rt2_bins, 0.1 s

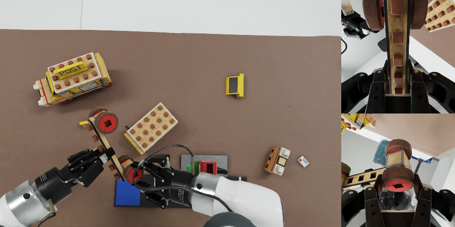R 382 88 280, 18 89 -41, -92 1 -38, 52. L 443 159 305, 57 -76 -31, 31 56 -77, 32. Camera 450 10 878, 15 -2 -99, 0 -100 2

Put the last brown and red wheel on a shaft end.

0 128 128 126 128 129 129 220 128 127 129 127 128 128 254
